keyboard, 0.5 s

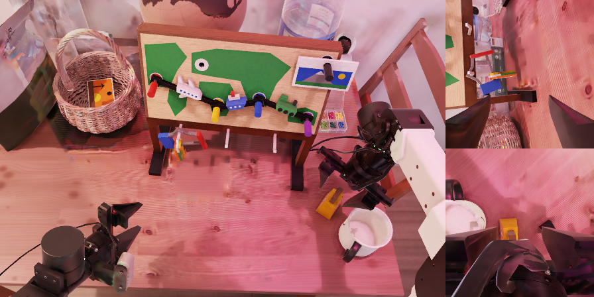R 259 720 330, -24 97 -4, -76 -16 63, 58. L -151 721 272, 52 43 74, -13 89 -43, 62. Camera 849, 3 85 52, 100 -3 0

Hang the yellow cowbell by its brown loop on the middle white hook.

R> d19 f28 w19 k7 q1 l7 z2 L> a2 s9 k2 e2
